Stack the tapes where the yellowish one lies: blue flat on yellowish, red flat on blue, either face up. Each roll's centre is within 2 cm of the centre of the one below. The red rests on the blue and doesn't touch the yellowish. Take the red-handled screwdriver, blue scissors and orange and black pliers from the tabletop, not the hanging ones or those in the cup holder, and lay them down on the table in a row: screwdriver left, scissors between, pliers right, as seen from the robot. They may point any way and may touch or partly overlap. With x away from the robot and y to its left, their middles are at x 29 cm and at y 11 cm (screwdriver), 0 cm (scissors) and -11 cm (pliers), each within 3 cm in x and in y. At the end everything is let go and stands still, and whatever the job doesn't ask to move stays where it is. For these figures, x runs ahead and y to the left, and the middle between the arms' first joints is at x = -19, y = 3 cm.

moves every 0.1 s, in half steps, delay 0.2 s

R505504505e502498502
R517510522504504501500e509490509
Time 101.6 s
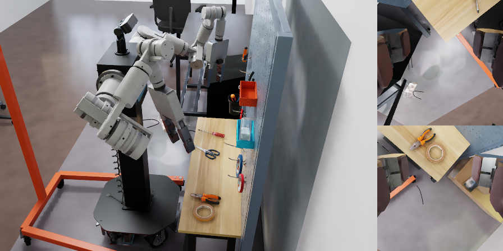C534 R489732553530595499552483416101e433667489 L539770764492600500425494434102e515728793

R533524540504508503500e520480518
R547542555505512505500e534470528
R556560564505516505500e541464537
R563580569505518507500e548460546
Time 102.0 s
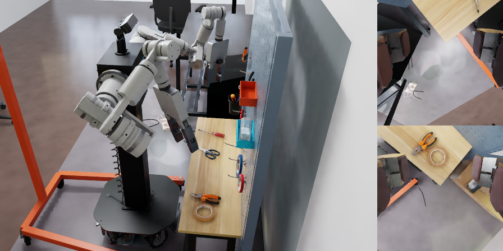C534 R496737561528596499547485413101e437663493 L539770764492600500425494434102e515728793

R565594569505520507500e553460556
R564608563503524506500e558462563
R559622551501524506500e561464571
R553630538500524504500e557468573
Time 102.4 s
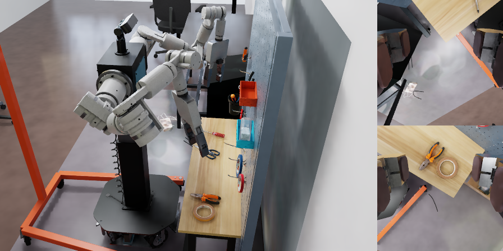C534 R511758575524597498533490406101e448655504 L539770764492600500425494434102e515728793

R547632522500526502500e554472576
R539630505498524502500e552478576
R531616492498522500500e547486573
R526604483498522498500e541490568
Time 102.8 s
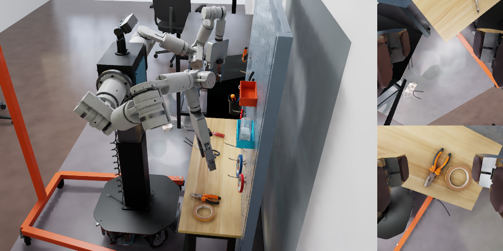C534 R522786581522597494516490402101e460649520 L539770764492600500425494434102e515728793

R521590477498520498500e534494562
R517570476498514498500e526496549
R513548478500510498500e516498534
R509524489500508498500e508498519
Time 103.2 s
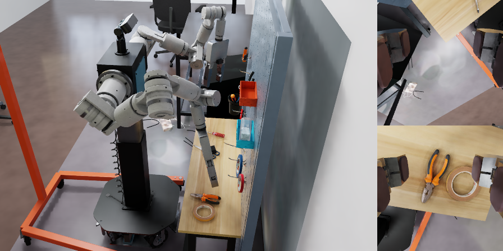C534 R527806576522597490503489401101e468648533 L539770764492600500425494434102e515728793

R506506497e503500508
R504498503
R504496503
R504494503
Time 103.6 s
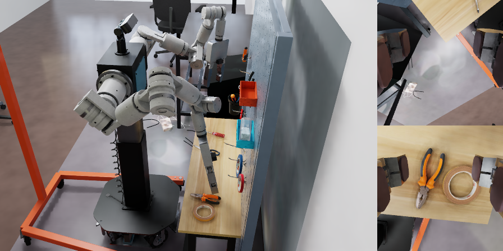C534 R527810574522597488500488401101e471648538 L539770764492600500425494434102e515728793

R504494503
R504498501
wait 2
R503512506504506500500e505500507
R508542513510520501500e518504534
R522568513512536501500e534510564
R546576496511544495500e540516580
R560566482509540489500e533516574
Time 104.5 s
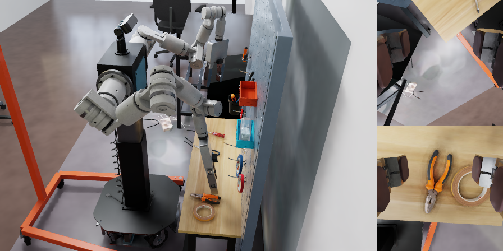C534 R530818578521597492485495401101e473649543 L539770764492600500425494434102e515728793

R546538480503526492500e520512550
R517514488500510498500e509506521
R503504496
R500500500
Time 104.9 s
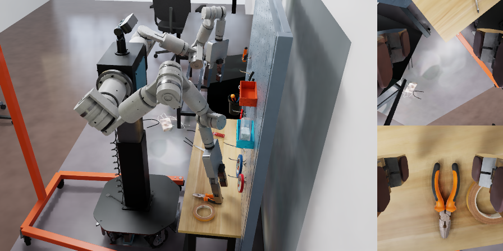C534 R538827575524597491465500406101e478651554 L539770764492600500425494434102e515728793

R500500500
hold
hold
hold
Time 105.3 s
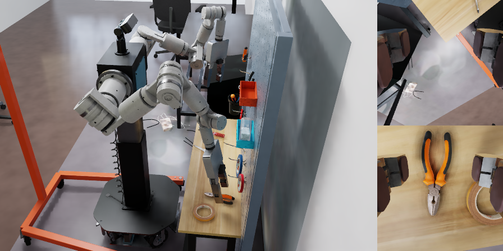C534 R538827575524597491465500406101e479651554 L539770764492600500425494434102e515728793

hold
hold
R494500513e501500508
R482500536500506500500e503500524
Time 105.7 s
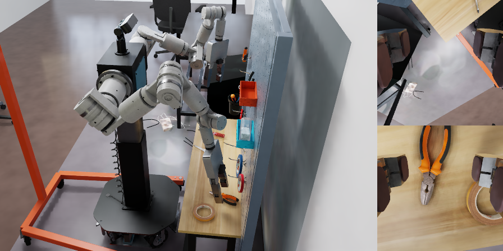C534 R538827575524597491465500406101e479651555 L539770764492600500425494434102e515728793

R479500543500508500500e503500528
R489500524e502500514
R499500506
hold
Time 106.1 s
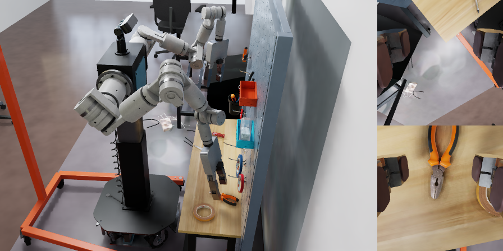C534 R536826581524597491460501408101e479651558 L539770764492600500425494434102e515728793

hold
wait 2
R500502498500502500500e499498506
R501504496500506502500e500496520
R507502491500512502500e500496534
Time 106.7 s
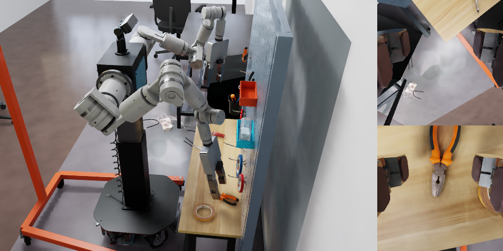C534 R536827581524597490460501408101e479651560 L539770764492600500425494434102e515728793

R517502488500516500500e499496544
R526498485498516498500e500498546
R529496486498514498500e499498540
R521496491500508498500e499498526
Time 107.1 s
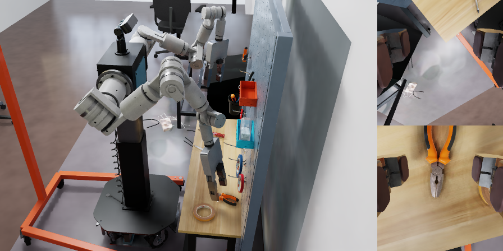C534 R537828579521597488451500413101e479651565 L539770764492600500425494434102e515728793

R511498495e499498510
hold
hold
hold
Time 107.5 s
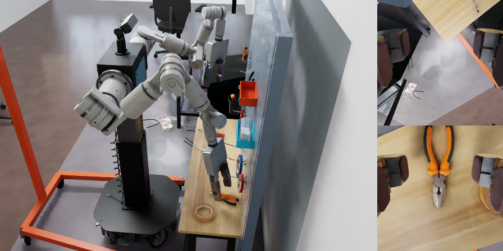C534 R540828578522597487448500415101e479651570 L539770764492600500425494434102e515728793

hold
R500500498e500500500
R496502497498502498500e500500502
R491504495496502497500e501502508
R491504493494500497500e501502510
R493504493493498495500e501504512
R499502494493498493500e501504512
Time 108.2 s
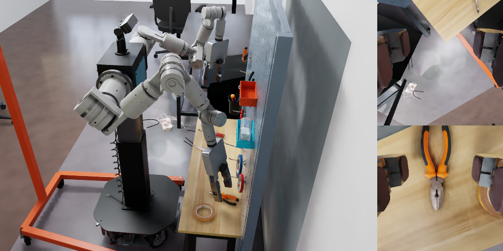C534 R540827576525595483446499416101e479651571 L539770764492600500425494434102e515728793

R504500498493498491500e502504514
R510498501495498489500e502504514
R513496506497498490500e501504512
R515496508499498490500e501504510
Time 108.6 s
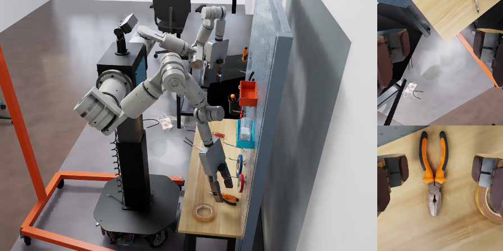C534 R542827575532593479447499415101e479651574 L539770764492600500425494434102e515728793

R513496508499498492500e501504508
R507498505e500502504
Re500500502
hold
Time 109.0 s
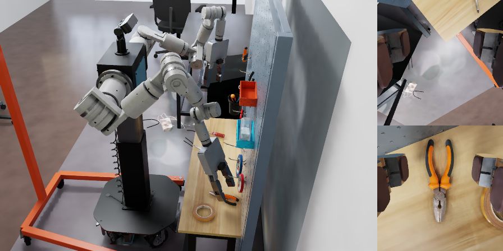C534 R544826577536591479448501415101e479652576 L539770764492600500425494434102e515728793

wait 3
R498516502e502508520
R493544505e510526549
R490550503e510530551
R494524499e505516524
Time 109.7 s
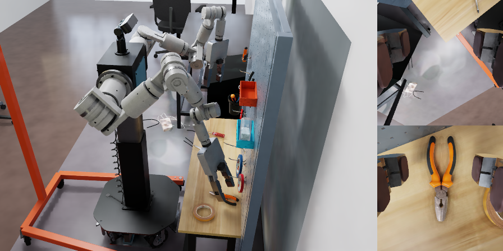C534 R543832578536591479448501415101e480654579 L539770764492600500425494434102e515728793

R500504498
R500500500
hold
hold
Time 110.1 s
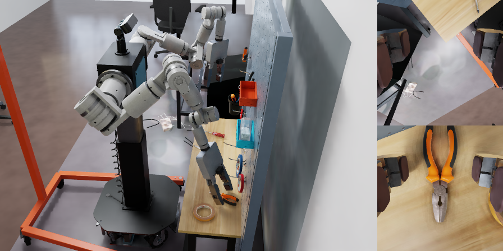C534 R542834578536591479448501414101e481657583 L539770764492600500425494434102e515728793

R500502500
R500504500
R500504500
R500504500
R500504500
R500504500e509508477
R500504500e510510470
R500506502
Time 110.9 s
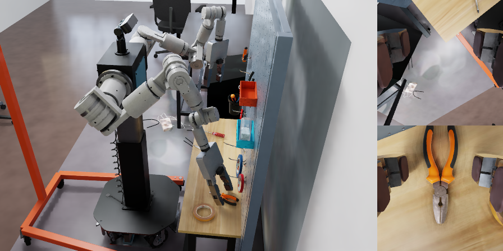C534 R543835577536591478448500415101e482657583 L539770764492600500425494434102e515728793

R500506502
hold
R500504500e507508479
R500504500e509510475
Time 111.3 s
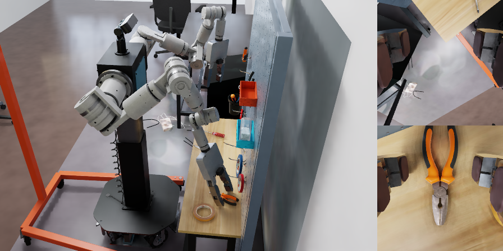C534 R543836578536591479448501415101e483659580 L539770764492600500425494434102e515728793

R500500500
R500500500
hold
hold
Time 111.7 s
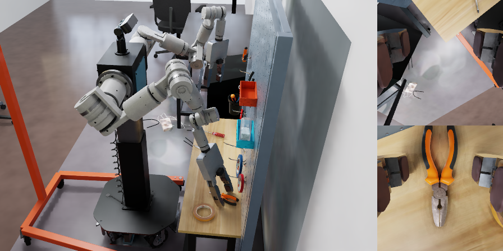C534 R543836577536591478448501415101e484660577 L539770764492600500425494434102e515728793

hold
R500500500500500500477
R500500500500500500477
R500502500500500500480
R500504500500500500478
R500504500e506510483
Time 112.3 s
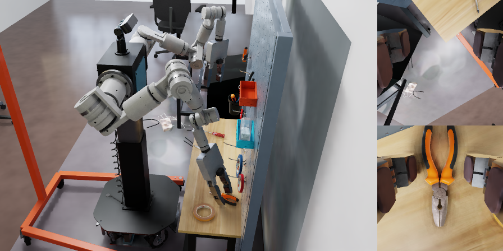C534 R543836577536591479448501415059e484660577 L539770764492600500425494434102e515728793

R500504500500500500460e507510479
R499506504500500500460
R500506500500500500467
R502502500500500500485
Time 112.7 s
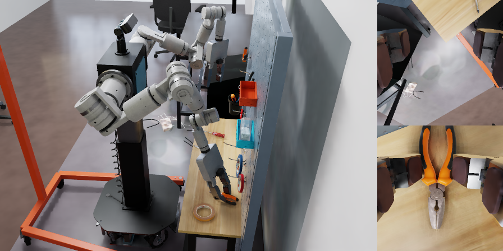C534 R543837578536591479448501415020e485661575 L539770764492600500425494434102e515728793

R500500500500500500495
hold
hold
hold
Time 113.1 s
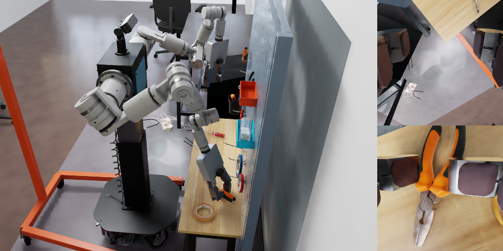C534 R543837578536591478448501415005e485661575 L539770764492600500425494434102e515728793

hold
R500476500
R500454500
R500448500
R500446502
R502466502
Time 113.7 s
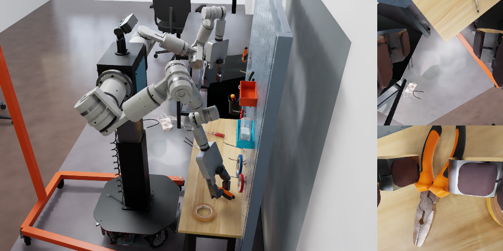C534 R542831578536591478449500414004e483658572 L539770764492600500425494434102e515728793

R502492500
hold
hold
hold
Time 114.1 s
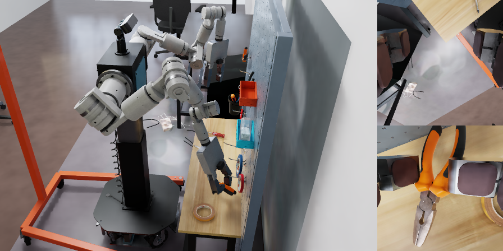C534 R543826578536591479448501414005e481655570 L539770764492600500425494434102e515728793

hold
R497504523500494500496e502506504
R488512578498476502496e510520513
R475518636498458502496e517534524
R465520674500450502496e520542530
R464512666502454500496e517540526
R472506614504470500496e510528517
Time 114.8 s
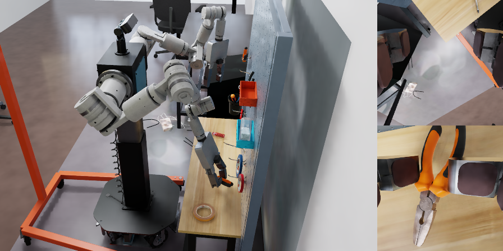C534 R539829602540591488472499404005e483659572 L539770764492600500425494434102e515728793

R486502546502490500496e505512507
R497502508
hold
hold
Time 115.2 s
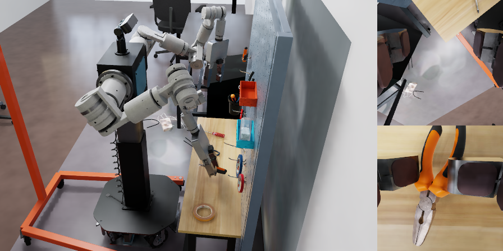C534 R535829617542591494485500401005e485663575 L539770764492600500425494434102e515728793

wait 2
R500514500e503506506
R500540500e507522525
R498544498e508524529
R498524498e504512516
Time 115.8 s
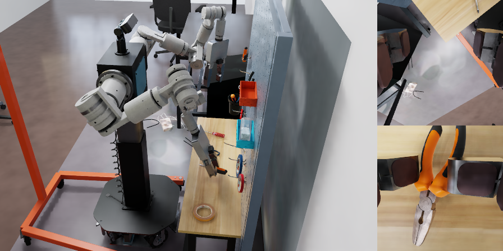C534 R536833617542591494485501401005e486665577 L539770764492600500425494434102e515728793

R500506500
hold
hold
hold
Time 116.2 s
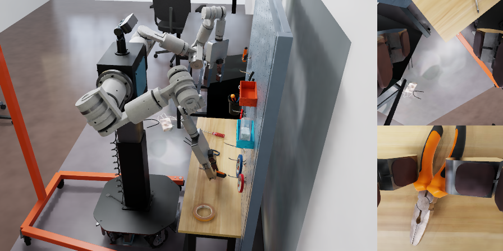C534 R535836617542591494485501401004e486667580 L539770764492600500425494434102e515728793

R500500498500500500540
R500500500500500500540
R500496500500500500540
R498494502500500500528
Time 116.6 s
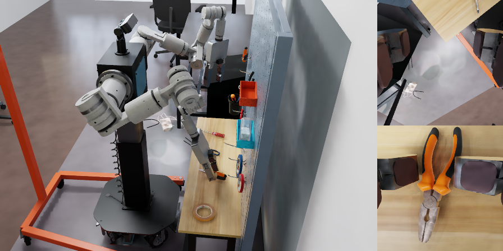C534 R535836617542591494485500401050e486667580 L539770764492600500425494434102e515728793

R500500500500500500520
R500500500500500500505
R504498501
hold
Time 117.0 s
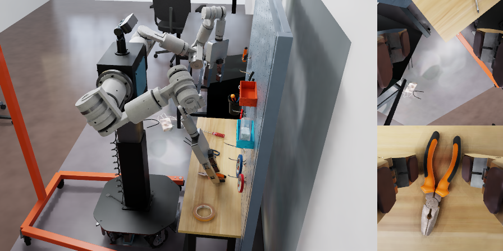C534 R535836617542591494485500401071e486667580 L539770764492600500425494434102e515728793

hold
hold
hold
hold
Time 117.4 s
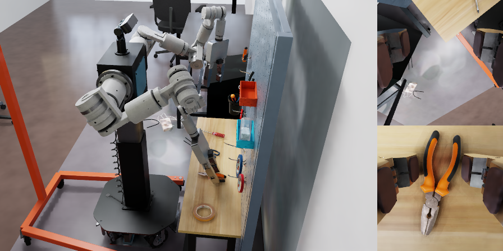C534 R535836617542591494485500401071e486667580 L539770764492600500425494434102e515728793

hold
hold
hold
hold
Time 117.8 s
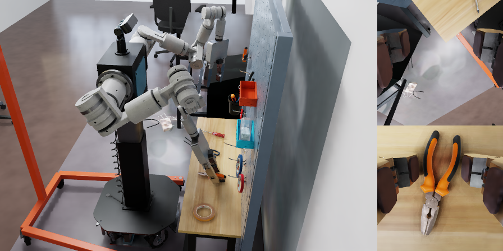C534 R535836617542591494485500401072e486667580 L539770764492600500425494434102e515728793

hold
hold
hold
hold
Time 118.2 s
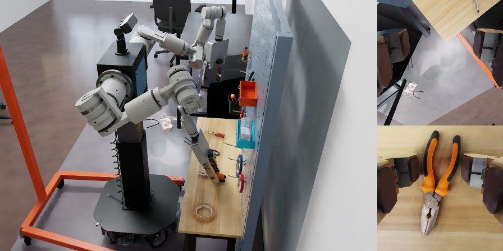C534 R535836617542591494485500401071e486667580 L539770764492600500425494434102e515728793

hold
hold
hold
hold
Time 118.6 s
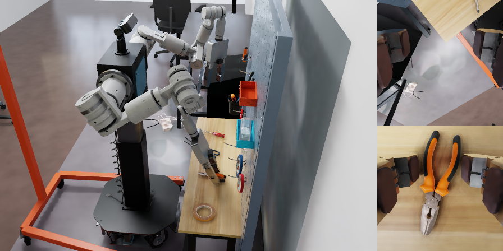C534 R535836617542591494485500401071e486667580 L539770764492600500425494434102e515728793

hold
hold
hold
hold
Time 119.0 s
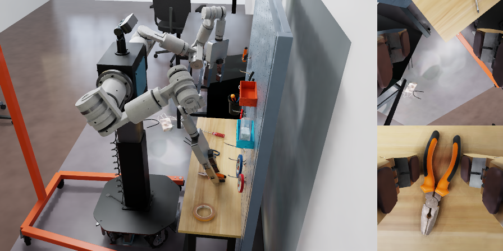C534 R535836617542591494485500401072e486667580 L539770764492600500425494434102e515728793

hold
hold
hold
hold
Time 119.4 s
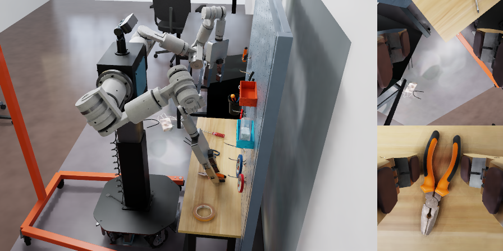C534 R535836617542591494485500401072e486667580 L539770764492600500425494434102e515728793

hold
hold
hold
hold
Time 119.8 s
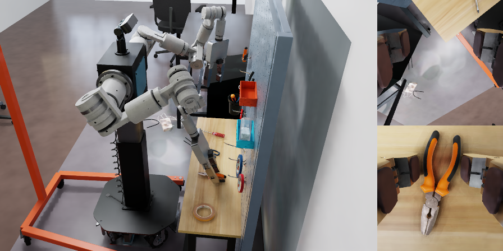C534 R535836617542591494485500401072e486667580 L539770764492600500425494434102e515728793

hold
hold
hold
hold
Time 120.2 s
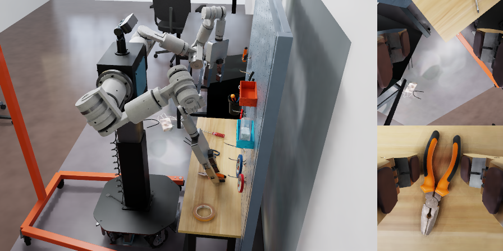C534 R535836617542591494485500401073e486667580 L539770764492600500425494434102e515728793

hold
hold
hold
hold
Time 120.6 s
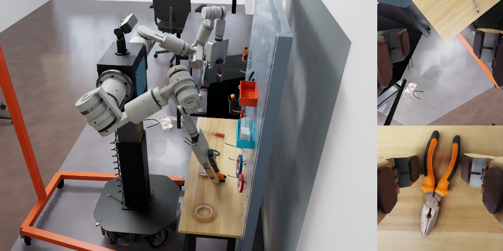C534 R535836617542591494485500401073e486667580 L539770764492600500425494434102e515728793

hold
hold
hold
hold
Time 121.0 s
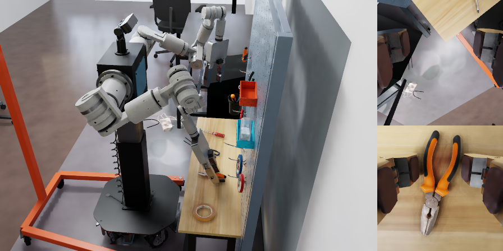C534 R535836617542591494485500401072e486667579 L539770764492600500425494434102e515728793

R500470500
R500440500
R502422502500500500530
R504412501500500500530
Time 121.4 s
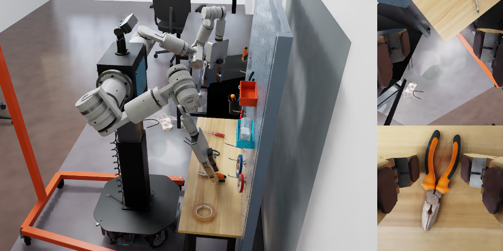C534 R535830617541591494485500401072e485663577 L539770764492600500425494434102e515728793

R504448501502500498509
R504486501e500498486
Re505508491
hold
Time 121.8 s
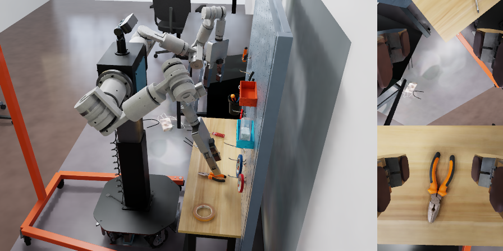C534 R536818617543590494486500401101e481656571 L539770764492600500425494434102e515728793

hold
hold
R500500498e501502494
R499498494500500504500e502502480
R501496488503498506500e503502461
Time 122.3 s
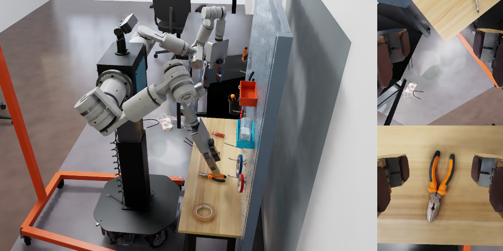C534 R535818617542591494486500401101e482657568 L539770764492600500425494434102e515728793

R502492484505496505500e501504441
R501490478505494507500e501508427
R503488471505492507500e497510414
R500488470507492509500e492516402
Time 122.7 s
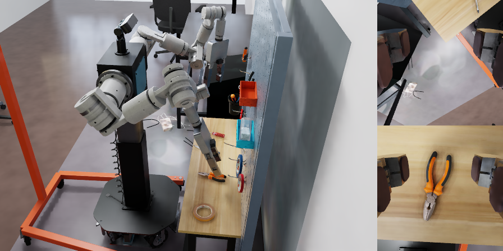C534 R536817613538592497489502401101e482658558 L539770764492600500425494434102e515728793

R500488468511490509500e485520393
R500488464513490506500e476524384
R499486460511490507500e470530387
R497486458513490506500e462536386
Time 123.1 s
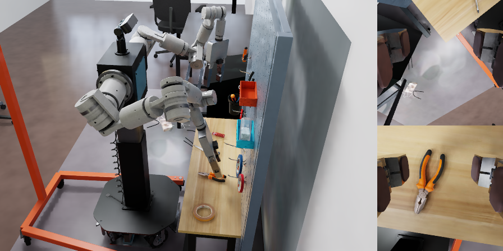C534 R536814607533594507498508400101e479662537 L539770764492600500425494434102e515728793

R497488460514490502500e454538389
R499488458514490500500e446542394
R497488460514490500500e444546402
R497488460514490498500e441544413
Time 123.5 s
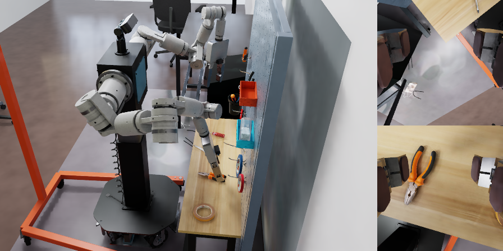C534 R535812598528594518508517402101e470669515 L539770764492600500425494434102e515728793

R495490462512492497500e440542425
R496490466510494497500e444540436
R496494470510496497500e449536448
R497494474508498497500e454530457
